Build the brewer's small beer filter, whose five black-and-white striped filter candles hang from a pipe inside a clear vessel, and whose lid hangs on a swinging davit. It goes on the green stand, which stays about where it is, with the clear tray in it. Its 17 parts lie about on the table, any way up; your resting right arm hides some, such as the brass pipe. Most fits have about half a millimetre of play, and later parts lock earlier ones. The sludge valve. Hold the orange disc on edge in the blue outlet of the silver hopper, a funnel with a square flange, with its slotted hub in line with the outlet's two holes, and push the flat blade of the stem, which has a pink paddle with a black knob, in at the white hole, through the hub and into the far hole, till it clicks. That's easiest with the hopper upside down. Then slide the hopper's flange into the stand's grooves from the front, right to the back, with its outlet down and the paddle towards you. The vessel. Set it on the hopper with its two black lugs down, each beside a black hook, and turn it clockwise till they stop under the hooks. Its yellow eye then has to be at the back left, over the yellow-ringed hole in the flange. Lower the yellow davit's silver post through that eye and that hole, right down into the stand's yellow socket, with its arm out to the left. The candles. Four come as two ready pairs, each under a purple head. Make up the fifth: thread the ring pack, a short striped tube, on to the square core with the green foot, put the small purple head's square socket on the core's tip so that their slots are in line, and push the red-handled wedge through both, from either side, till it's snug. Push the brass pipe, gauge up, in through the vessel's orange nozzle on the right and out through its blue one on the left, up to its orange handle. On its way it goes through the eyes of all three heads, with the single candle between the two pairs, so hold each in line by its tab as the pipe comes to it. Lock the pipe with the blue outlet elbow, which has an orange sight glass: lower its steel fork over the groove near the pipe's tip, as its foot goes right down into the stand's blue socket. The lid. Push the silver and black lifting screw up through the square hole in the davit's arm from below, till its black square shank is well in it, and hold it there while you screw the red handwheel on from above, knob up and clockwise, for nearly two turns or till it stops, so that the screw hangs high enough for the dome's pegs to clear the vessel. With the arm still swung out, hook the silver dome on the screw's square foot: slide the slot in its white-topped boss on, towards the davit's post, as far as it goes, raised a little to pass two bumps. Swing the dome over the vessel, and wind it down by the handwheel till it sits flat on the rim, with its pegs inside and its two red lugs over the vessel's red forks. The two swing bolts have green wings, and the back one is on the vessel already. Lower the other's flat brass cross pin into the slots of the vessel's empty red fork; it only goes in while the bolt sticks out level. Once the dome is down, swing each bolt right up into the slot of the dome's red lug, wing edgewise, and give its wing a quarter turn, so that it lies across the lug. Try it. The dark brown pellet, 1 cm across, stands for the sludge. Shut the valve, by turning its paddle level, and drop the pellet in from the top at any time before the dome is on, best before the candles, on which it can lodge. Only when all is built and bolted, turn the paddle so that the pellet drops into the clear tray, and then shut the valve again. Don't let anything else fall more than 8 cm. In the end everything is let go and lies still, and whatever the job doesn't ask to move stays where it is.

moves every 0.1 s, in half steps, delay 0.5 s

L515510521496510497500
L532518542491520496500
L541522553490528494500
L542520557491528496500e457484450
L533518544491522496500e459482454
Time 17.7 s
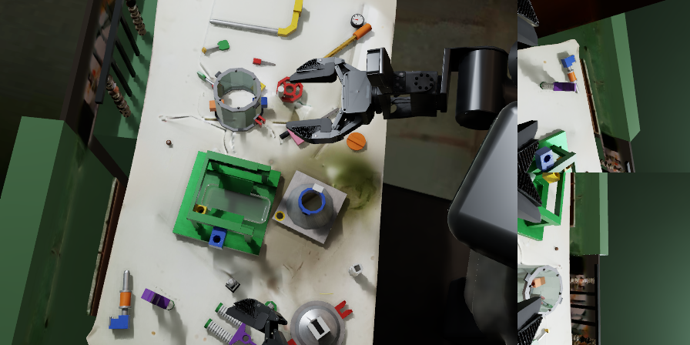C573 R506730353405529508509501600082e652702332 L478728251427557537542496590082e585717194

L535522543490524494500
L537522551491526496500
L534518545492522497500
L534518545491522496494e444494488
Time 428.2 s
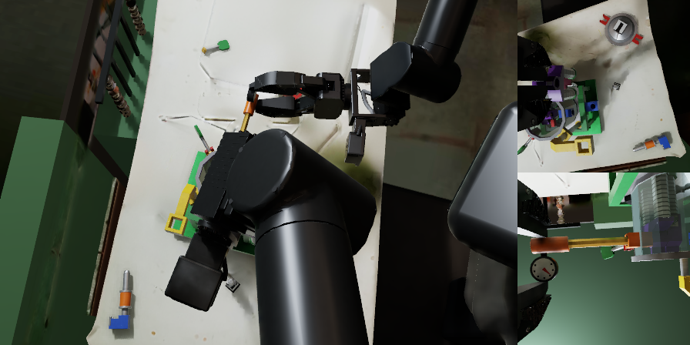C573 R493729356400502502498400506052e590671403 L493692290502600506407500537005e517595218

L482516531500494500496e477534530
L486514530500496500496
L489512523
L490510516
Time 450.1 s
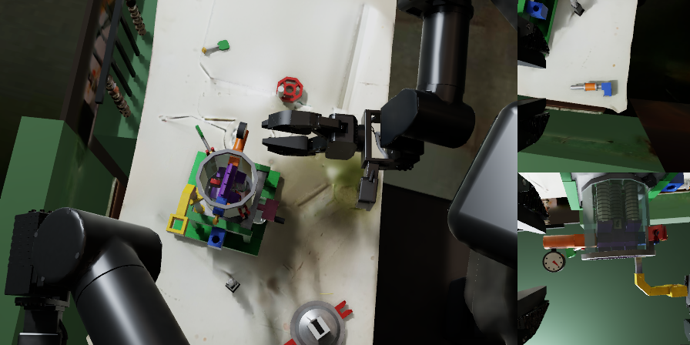C573 R497727336400502505498400505062e582687394 L436717271500600501400500502036e498626224

L496560497
L500578496
L503550496
L500550496499498498500
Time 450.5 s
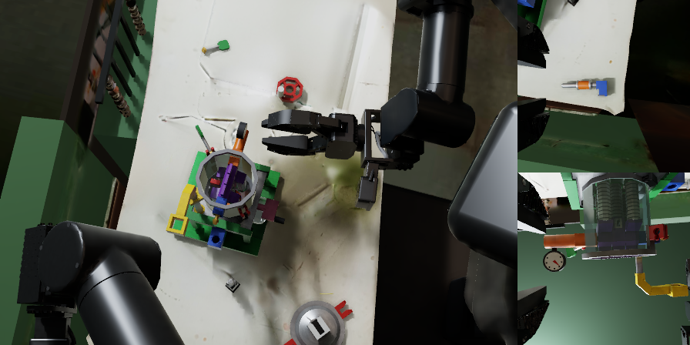C573 R497727337400502506498400505062e583687394 L435729269500600501400500501036e496633225

L495558496
L502564495499498498500
L500552496
L498542496498498501505
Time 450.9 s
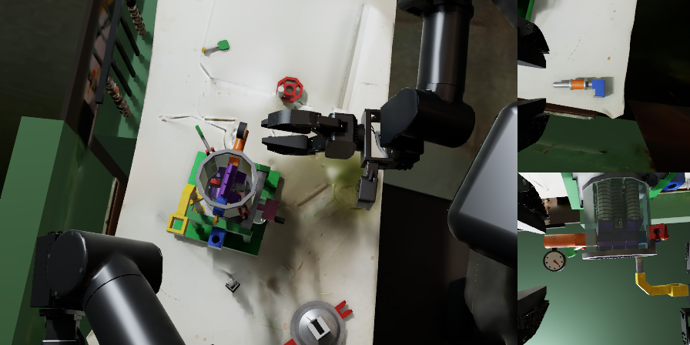C573 R497727337400502506498400505062e583687394 L434740269500600501400500500036e495640226

L500534496498498501505
L501528497
L499522498
L501518497
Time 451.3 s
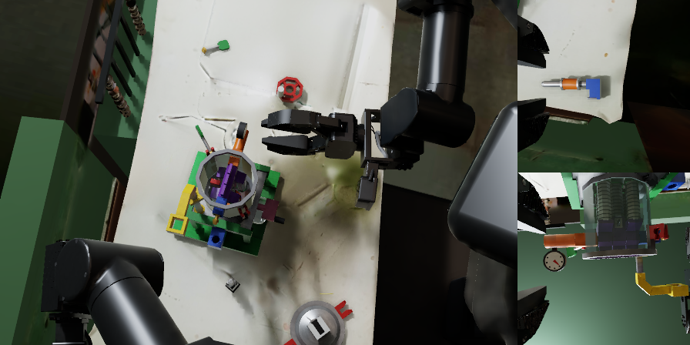C573 R497727337400502506498400505062e583687394 L434749268501600501400501498036e495646228

L501516497
L499516498
L499516498e502522499
L501516497e501524497
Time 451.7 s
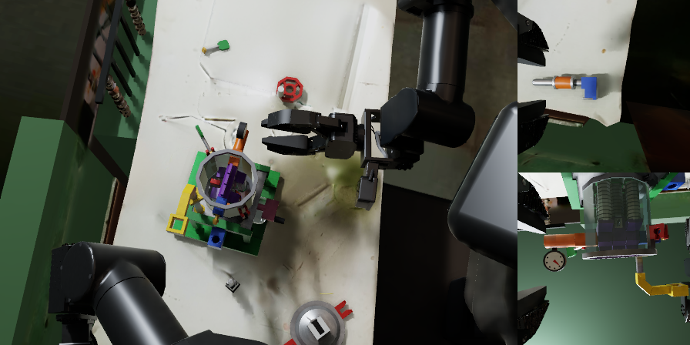C573 R497727337400502506498400505062e583687394 L433756268500600501400500497040e495651230

L504512498
L503504496
L500500496
L500500496
